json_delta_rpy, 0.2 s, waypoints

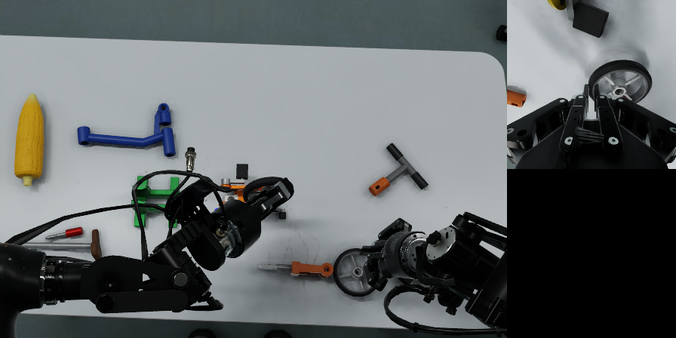R 314 -236 34, 16 30 -94, -88 48 0, 10. L 401 -73 165, 61 -56 -56, 18 -59 79, 11. Camera 158 -27 1044, 30 0 -95, 1 -100 0

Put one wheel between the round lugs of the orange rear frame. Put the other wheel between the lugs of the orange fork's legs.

{"right": {"position": {"x": -0.9, "y": -0.5, "z": -0.3}, "rotation": {"roll": 0.0, "pitch": 0.1, "yaw": -0.1}, "grip": 0.00}, "left": {"position": {"x": 2.3, "y": -11.8, "z": -2.5}, "rotation": {"roll": 3.2, "pitch": -4.0, "yaw": -2.7}, "grip": 0.00}}
